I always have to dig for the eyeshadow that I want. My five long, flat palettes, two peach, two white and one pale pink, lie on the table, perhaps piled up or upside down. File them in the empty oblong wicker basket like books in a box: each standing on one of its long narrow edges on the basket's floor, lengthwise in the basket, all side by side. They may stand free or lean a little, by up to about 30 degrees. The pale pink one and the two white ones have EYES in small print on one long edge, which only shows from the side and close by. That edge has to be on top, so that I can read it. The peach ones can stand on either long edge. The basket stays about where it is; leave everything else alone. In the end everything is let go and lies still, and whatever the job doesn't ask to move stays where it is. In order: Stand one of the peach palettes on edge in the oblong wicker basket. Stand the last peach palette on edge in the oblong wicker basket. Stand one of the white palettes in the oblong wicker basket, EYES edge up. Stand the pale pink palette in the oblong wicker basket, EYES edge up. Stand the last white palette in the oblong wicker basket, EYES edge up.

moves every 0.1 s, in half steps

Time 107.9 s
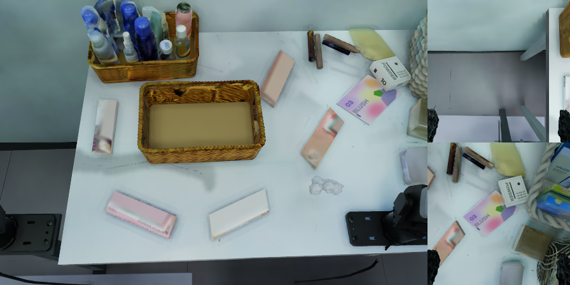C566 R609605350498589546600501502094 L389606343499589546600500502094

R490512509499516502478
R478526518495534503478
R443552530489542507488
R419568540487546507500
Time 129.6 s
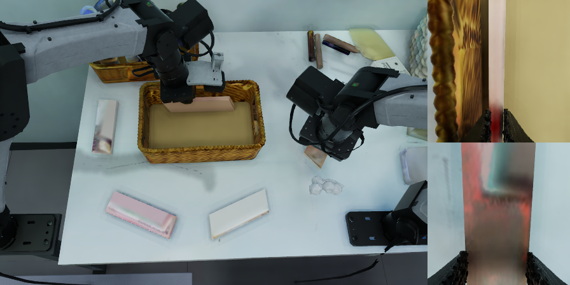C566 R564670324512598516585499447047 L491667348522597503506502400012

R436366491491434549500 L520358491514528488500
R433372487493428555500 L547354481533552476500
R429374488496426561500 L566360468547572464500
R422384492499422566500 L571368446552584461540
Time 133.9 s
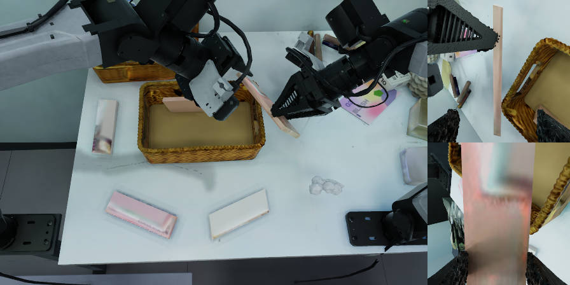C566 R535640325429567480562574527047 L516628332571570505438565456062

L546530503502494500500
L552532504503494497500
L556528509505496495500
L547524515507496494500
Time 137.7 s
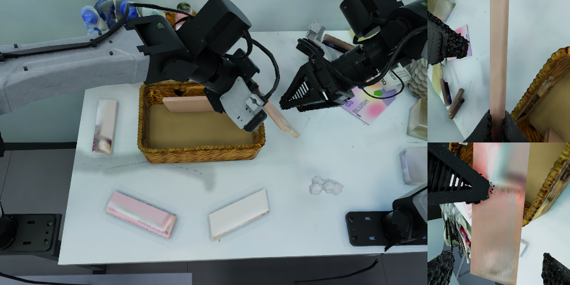C566 R541635327432571481562569537071 L527640334569572507439563452009

R585476477547440474500 L439514502461456528500
R579480479553434473500 L421512507453444536500
R571490487554432467500 L410508509448434539500
R564498493551432463500 L400510512442428543500
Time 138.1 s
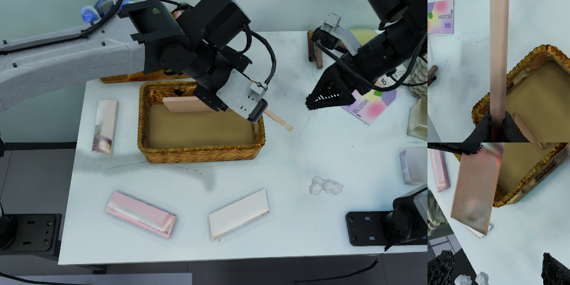C566 R551629328445583487554546571071 L520639334558581507447545428009

R554502503548434462500 L393522517441424545500
R546506512546436460500 L391530516439424547500
R534512512540438460500 L394534513441428547500
R526516512536444461500 L399530510443432545500
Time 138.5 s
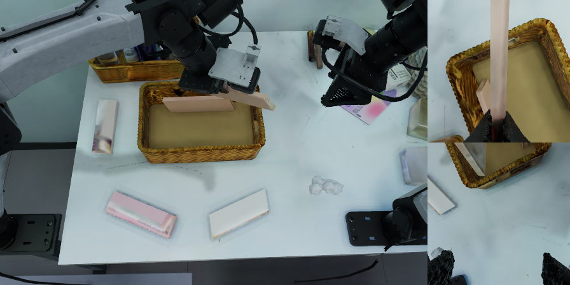C566 R556627331461592499536517592071 L509639338543590503471517406009

R519520512527452465500 L407530508448440541500
R513522511519460469500 L415528506451448536500
R506520509511470477500 L425528504458458531500
R500520502504478483500 L436524499463464525500
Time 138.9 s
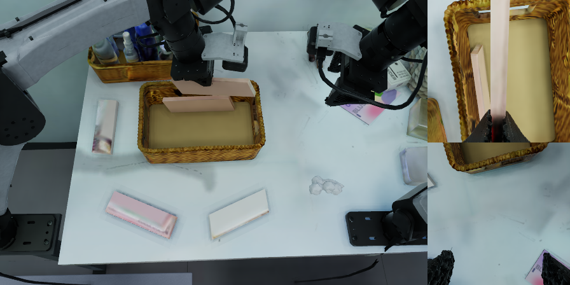C566 R557628332471595505522502598071 L502641343532595498493500400009

R500520500499486488500 L450518496470476520500
R500518498496490491500 L462514497477484514500
R500518500496492493500 L471510491481490509500
R500518498494494493500 L474510486483494508500
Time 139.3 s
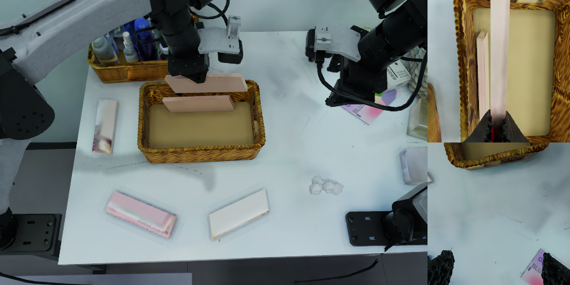C566 R557628332473596505518500598071 L498643345527596495504494400009

R500518498494494493500 L477508483485496506500
R500518498494494493500 L477508483485498506500
R500516498495494495500 L480508484485498506500
R501510496497496497500 L480508484485500506500
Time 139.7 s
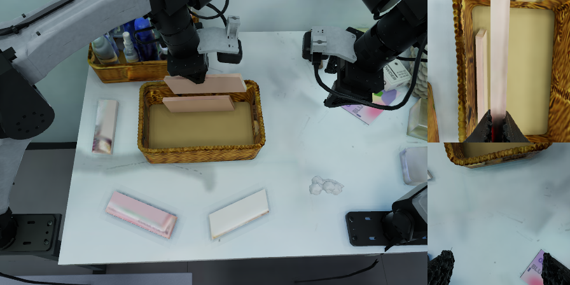C566 R557630333474597504516501599071 L498643345527596494505492400009

R501504496 L482508486487500505500
R501504496 L487506491491500504500
R501504496 L494504493
R503504497 L499502496
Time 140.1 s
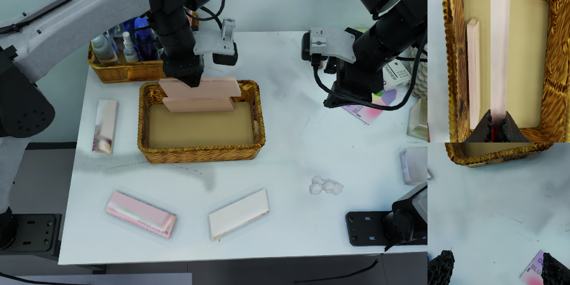C566 R557630333474597504515500599071 L495644343524596489506487401009

R503504497
R503504497
R503504497
R503504497
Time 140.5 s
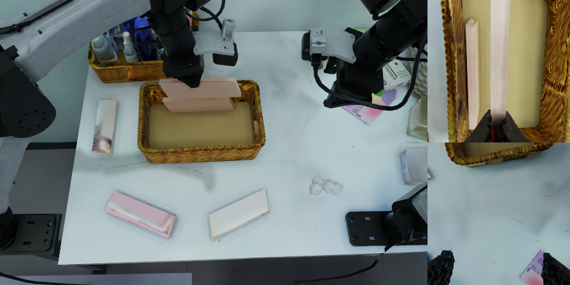C566 R557630333475597504515500599071 L496644343524596488506487401009

R503504497
R501502498
R501502498
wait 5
L500514500
L500526502
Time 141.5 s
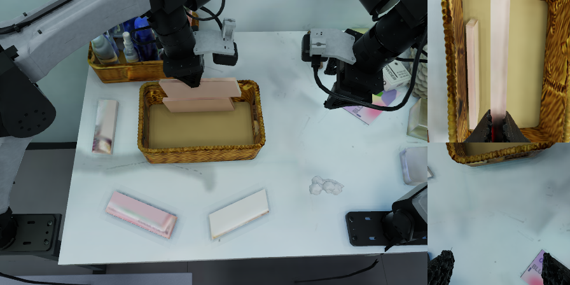C566 R557630332475597503515501599071 L495644343524596488506486401009

L499550502
L499562504
L502558510505498495500
L508544515510498489500
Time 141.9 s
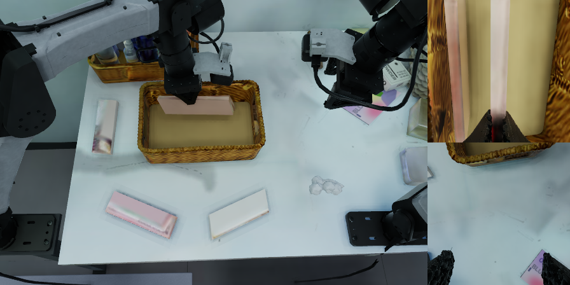C566 R557630332475597503515501599071 L493658341518597483507481402009

L513530520513498487500
L511526518513498487500
L511514518513498485500
L508510517513498487500
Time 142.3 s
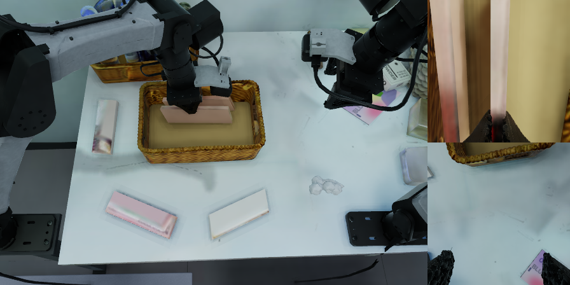C566 R557630332475597503515501599071 L494668341519597483507481402009

L508502517513498487500
L508500515512498489500
L503506514510498491500
L500510510509498494500
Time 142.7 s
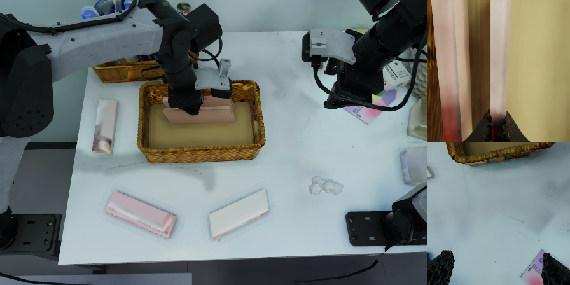C566 R557630332475597503515501599071 L495670342522596485506483402009

L498508509509498494500
L498508509507498496500
L498508509507498496500
L498508509507498496500
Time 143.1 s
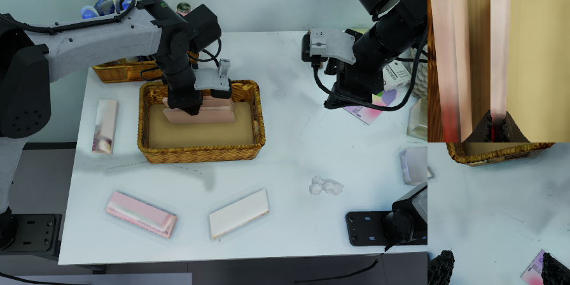C566 R557630332475597503515501599071 L495670342523596486506484401009

L498508509505498497500
L498508509506498499500
L498508511506498499500
L498508511506498499500
L498506511506498499500
L498504511506498499500
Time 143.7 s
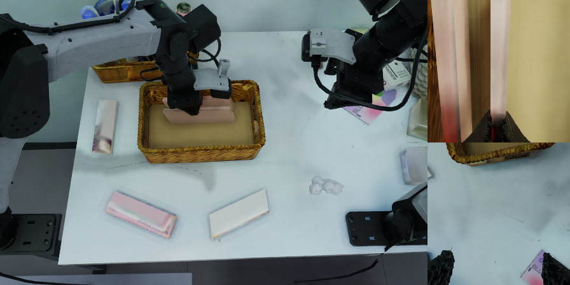C566 R557630332475597503515501599071 L495670342524596486506484401009

L498502511506498499500
L498500511506498499500
L498500511506498499500
L498500511506498499500
L498500511506498499500
L497500511
L498500511506498499500
L498500511
L498500511
L498500511
L498496511
L498492511
L498488511
L498486509
L498484509
L498482509
L498482509
L498484509
L498482509
L498482509
L498484509
L498484509
L498484509
L498484507
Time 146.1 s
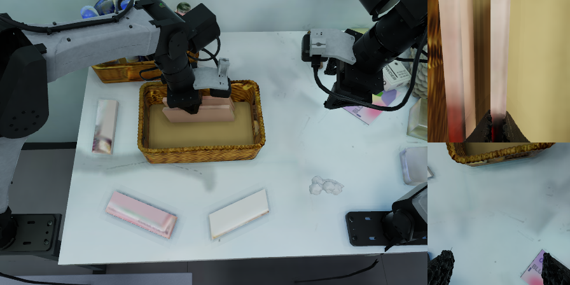C566 R557630332475597503515501599071 L495670343523596488506486401009

L500486502
L502488500
L503494497
L503498497
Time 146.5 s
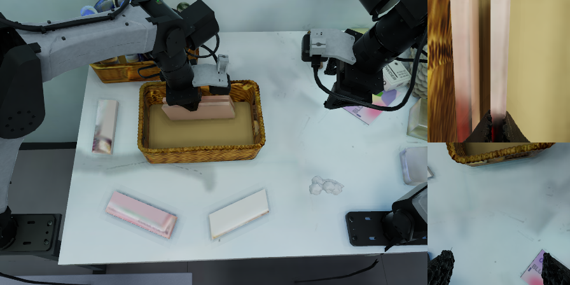C566 R557630332475597503515501599071 L494668344524596489507487401009

L503500495
L501500498
L501500498
hold
L501500498
L501500498
L501500498
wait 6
L504502499
L504506499
L501508498
L501512498
L501514496
L501516496
L500518498
L499518496
L499518496
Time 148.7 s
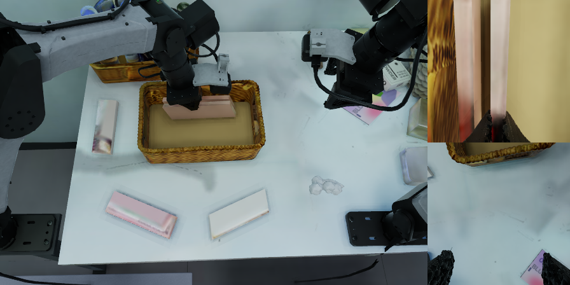C566 R557630332475597503515501599071 L495668344525596490507488401009

L499518494
L497518495
L497518495
L496518493
L496518493
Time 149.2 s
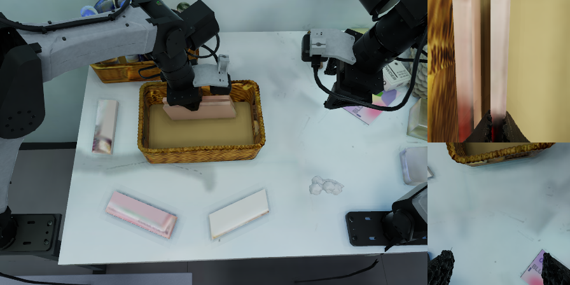C566 R557630332475597503515501599071 L495669344525596490507488401009

L497514495
L498508499
L498506499
L498506499
L500506498
L500504498
L500504498
L498504500
L498504500
L498504500
L500504498
L500504498
L500504498
L498504500
hold
L498504500
hold
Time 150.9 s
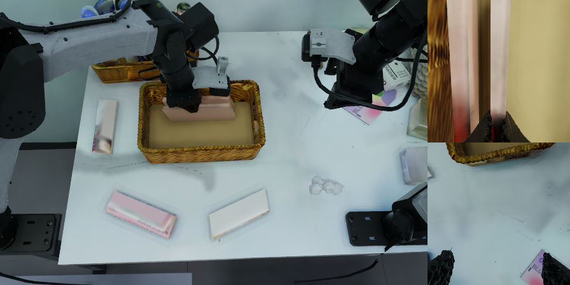C566 R557630332475597503515501599071 L495670344525596489507487401009

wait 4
L500502500
hold
hold
hold
L500502500500500500504
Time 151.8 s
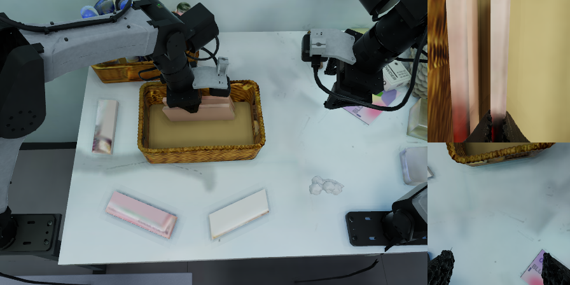C566 R557630332475597503515501599071 L495670344525596489507487401009

hold
hold
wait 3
L493486496497500503500
L486472491493500506500
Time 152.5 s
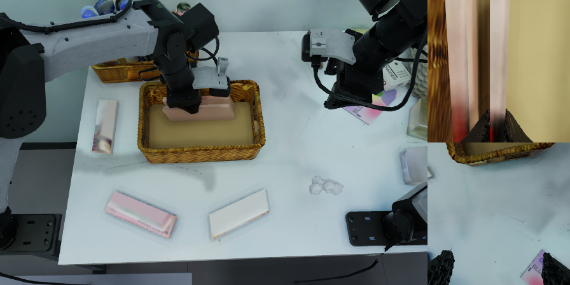C566 R557630332475597503515501599071 L494670343524596488507486401011

L484452492494500508500
L482432492494498508500
L491400496497492505500
L494380493499486504500
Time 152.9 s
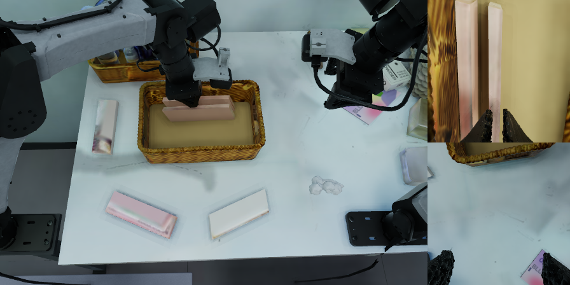C566 R557630332475597503515501599071 L495660344524596488508486401011

L513370462506472499500
L525378426509462496500
L530388386511460495540
L535378370519458491540
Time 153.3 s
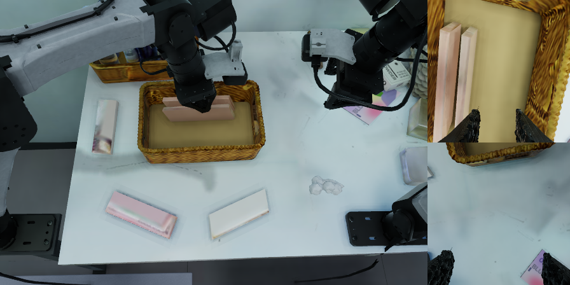C566 R557630332475597503515501599071 L501648332526596492520487403040

L539406373524456488540
L542442383524454488521
L543496389522456490512
L547530396521458493500
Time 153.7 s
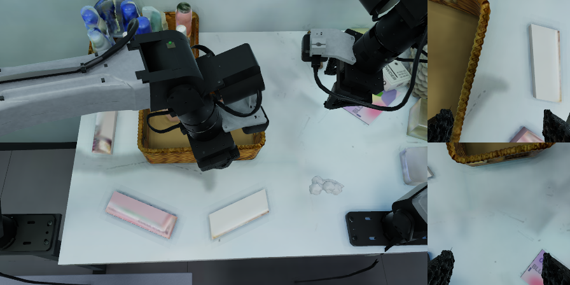C566 R557630332475597503515501599071 L508646305525597500532492406071

L542546408519464493500
L542544420517468492500
L537544442515474492500
L532550455514478497500
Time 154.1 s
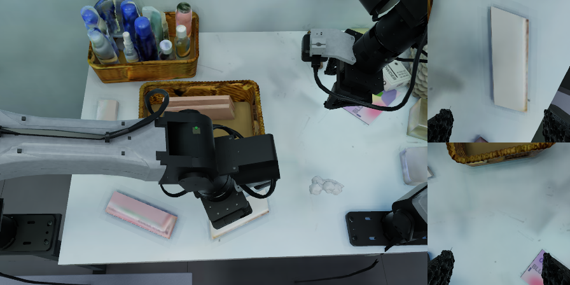C566 R557630332475597503515501599071 L511655289523597504539495408071

L522548472513486501500
L514538480513492501500
L510516498514494499500
L508500508513496495500
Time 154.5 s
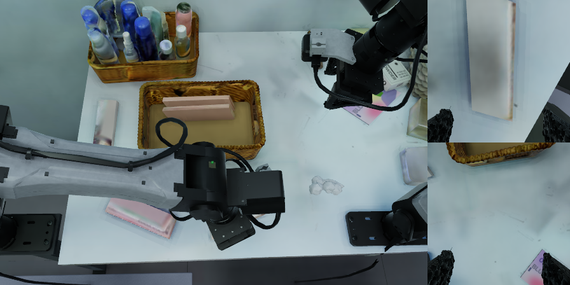C566 R557630332475597503515501599071 L513663282519598505542497409071

L510492516513496495500
L508492517513496495500
L508492517513496495500
L508492517513496495500
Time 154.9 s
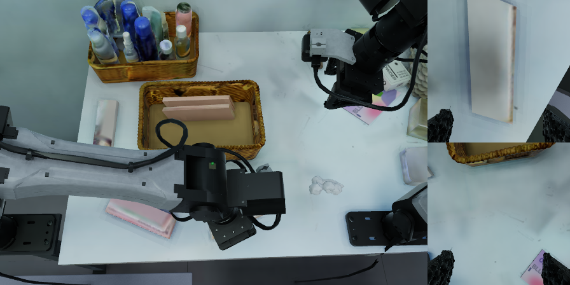C566 R557630332475597503515501599071 L513663282520598507543498410071

L506492515512496497500
L502494510508498498500
L501494506
L502494501
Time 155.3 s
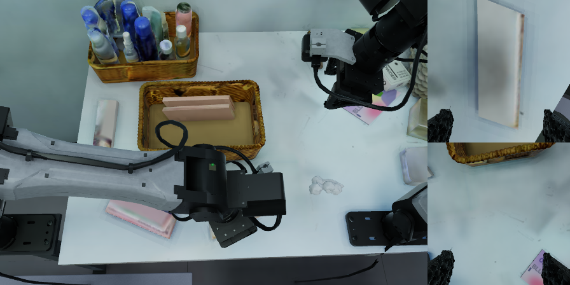C566 R557630332475597503515501599071 L514663284520597511544501410071

L502494500
L501494498
L501496498
L502494500
L502496500
L502496500
L502496500
L502494500
L502496500
L502496500
L502496500
L502496500
L502496500
L502496500
L502496500
L500510498
L497524497
L495544495
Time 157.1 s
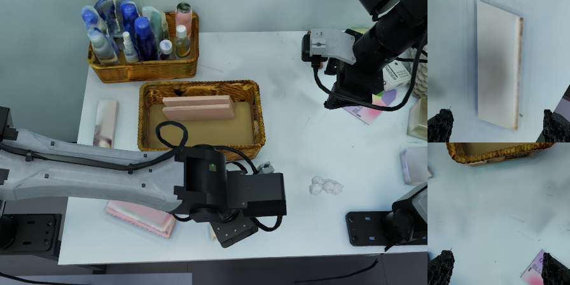C566 R557630332475597503515501599071 L514663284521597512544501410071

L488564495
L486572495
L492568494
L497562495
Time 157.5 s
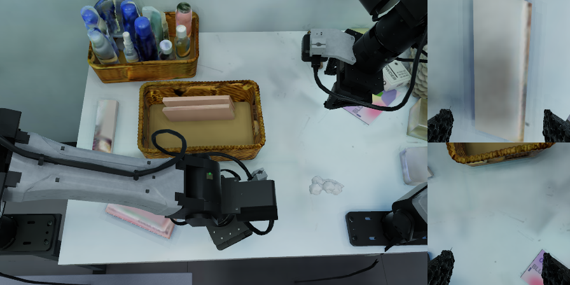C566 R557630332475597503515501599071 L513670284521597511544501410071

L497560495
L495552495
L493546496
L488540495
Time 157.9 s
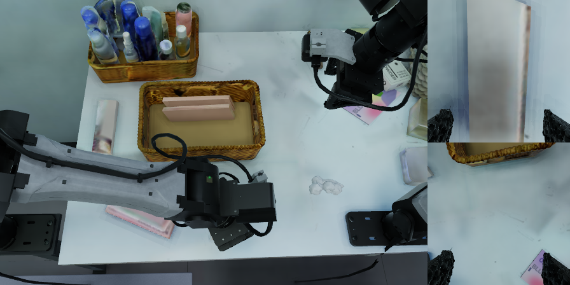C566 R557630332475597503515501599071 L514673284524596511544500410071

L486538495499502506500
L485538495500502508500
L483538496500502508500
L485532495500502508500
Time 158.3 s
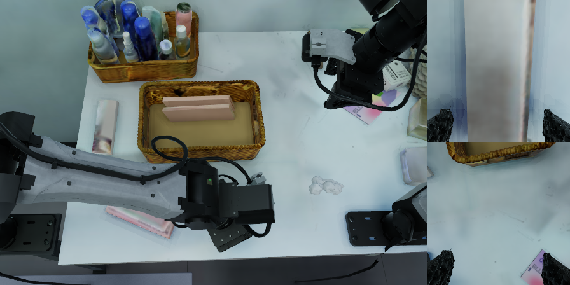C566 R557630332475597503515501599071 L513676283522597511543501410071

L491520496
L498506499
hold
hold
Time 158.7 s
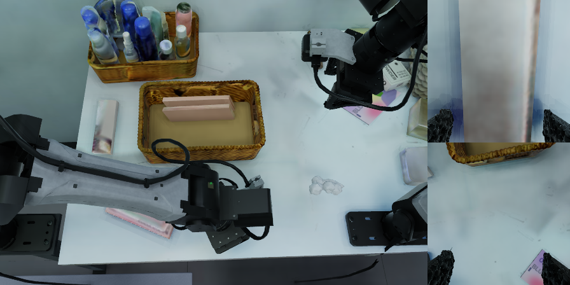C566 R557630332475597503515501599071 L512678283521597511543501410071

hold
hold
L498498500500500500471
L498498500500500500471
L500498500500500500484
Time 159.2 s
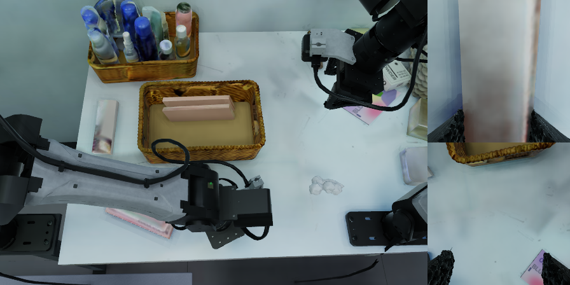C566 R557630332475597503515501599071 L512678283521597511543501410049

L500496500500500500494
L500496500500500500494
L500498500500500500494
L488472495497502503504
L477444489492504508500
R485496497512502499490 L460406487478508503500
R470492495527504500490 L445366486466512496500
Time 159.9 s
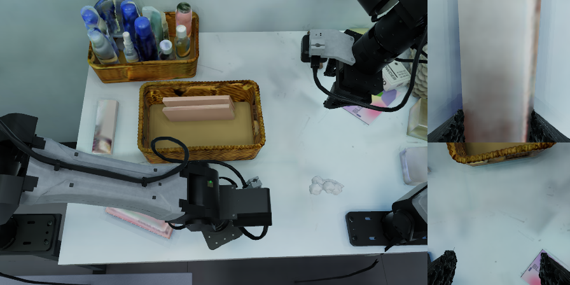C566 R556631331476597503514500599065 L509675281517598507541499409049

R444486470544498502494 L429330488451514483500
R426474458557496507500 L413318496443514477500
R411466447564490511500 L411334505429514472500
R405462447567490515500 L418352503421518470500
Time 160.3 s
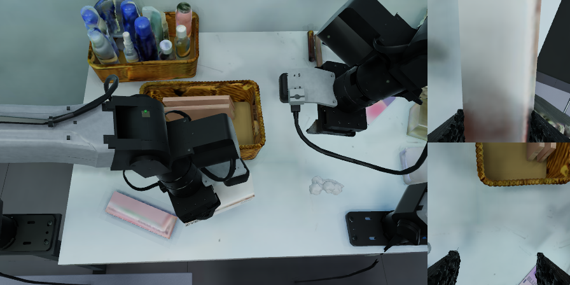C566 R545629317474594520499479598062 L499649285531593481537470412049

R399464446566486517500 L459392518418516466500
R396464443566484519500 L492418527419514462500
R398464442560484520500 L524448529430512465500
R399466440557484521500 L542472531440508471500
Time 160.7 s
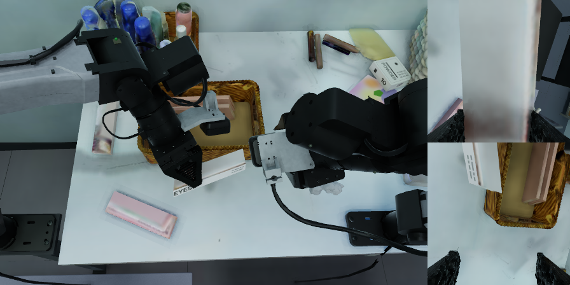C566 R531627301465585538479453586062 L497642295543577452532438428049

R407476448545486518500 L543490525456506480500
R415480453539488517500 L534494523470502487500
R432480465527492516500 L522478513481502488500
R444476470519494518500 L515468505487502487500
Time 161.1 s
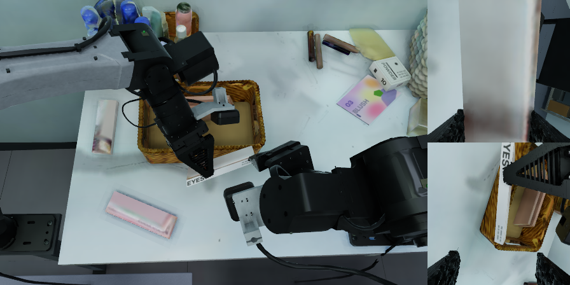C566 R522629290460579546468441574062 L502646299544570444530429436049

R455472486511500518500 L508464498489502488500
R462468497507504519500 L505468497489502490500
R468468504507506519500 L506468499490502492500
R470468505505506519500 L506470499490502492500
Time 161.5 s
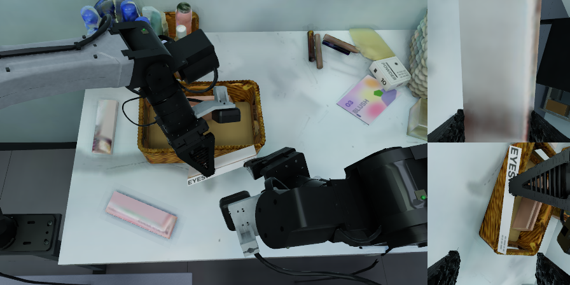C566 R521629289459578546466440572062 L502644299546568443528428437049

R470470505505506519500 L504474499492502492500
R470472503504506518500 L499488496493500496500
R474474502504504516500 L499496496
R482482502503504512500
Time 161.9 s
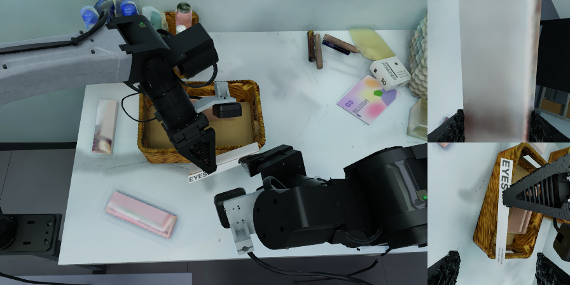C566 R518626289455575548472436572062 L503642299547565440526425439049

R492492502501502506500
hold
hold
hold
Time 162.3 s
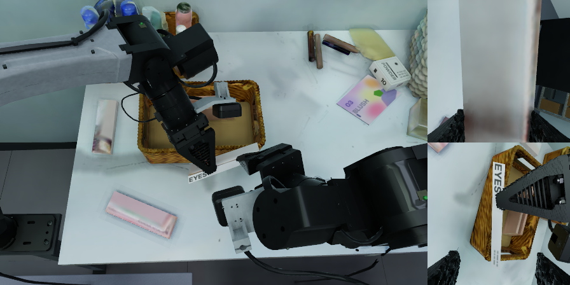C566 R517625290453574549474435572062 L503642299547564440526425439049

hold
R492508502499496502500
R483512506497494505500
R480528519497494505500
R484548528498492500500
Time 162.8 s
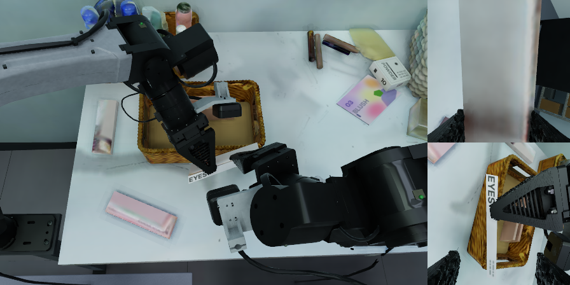C566 R514626291450571549476434572062 L503642299547564440526425439049

R491564541497494497500
R491562541497494497500
R492554535496494499500
R494550528496494499500
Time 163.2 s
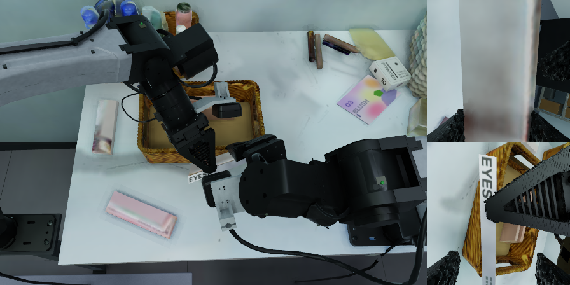C566 R513634298452572550477434572062 L503642299547564440526425440049

R501546520495494495500
R506544517496496493500
R506536509496494493500
R507534502496494493500
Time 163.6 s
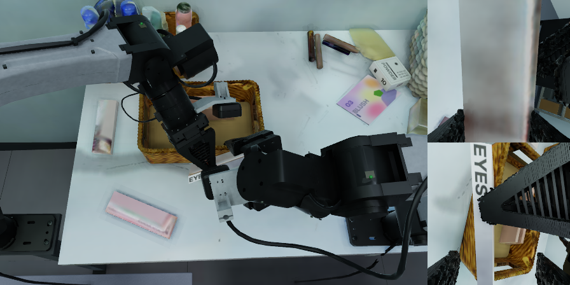C566 R513636301452571551478434572062 L503642299547564440526425440049

R506530501494494493500
R508528498494494493500
R508528500496494491500
R510528500496494491500
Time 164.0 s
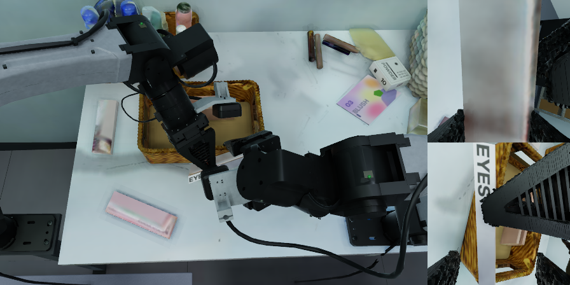C566 R513638301452572550477435572062 L503642299547564440526425440049

R508524500496496493500
R506516499497498495500
R501506498
hold
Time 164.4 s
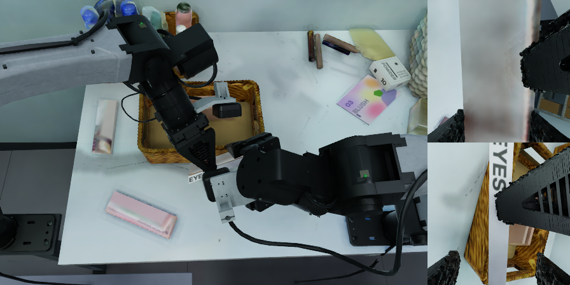C566 R514640301453574548474436573062 L503642299547564440526425440049

hold
hold
hold
R500500502500500500460
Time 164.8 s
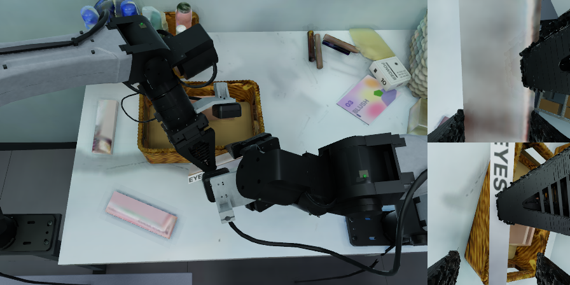C566 R514640301453574548474437573052 L503642299547564440526425440049

R500500502500500500460
R500500500500500500465
R500500500500500500485
R500498498500500500493
